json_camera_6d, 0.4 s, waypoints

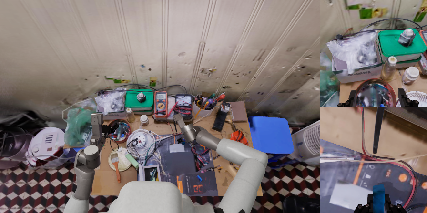R 140 212 1279, -5 31 95, 93 -33 16, 18. L -270 87 1094, 11 -49 86, 99 8 -8, 70. Camera 1292, -1 -44 -90
{"right": {"position": [0.140, 0.212, 1.279], "rotation": [-0.363, -0.892, 0.268, 0.930, -0.332, 0.157], "gripper": 0.018}, "left": {"position": [-0.270, 0.087, 1.094], "rotation": [0.033, -0.867, -0.497, 0.994, 0.082, -0.076], "gripper": 0.070}}

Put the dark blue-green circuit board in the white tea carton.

{"right": {"position": [0.065, 0.255, 1.212], "rotation": [-0.119, -0.912, 0.392, 0.990, -0.078, 0.120], "gripper": 0.004}, "left": {"position": [-0.270, 0.087, 1.094], "rotation": [0.033, -0.867, -0.497, 0.994, 0.082, -0.076], "gripper": 0.070}}
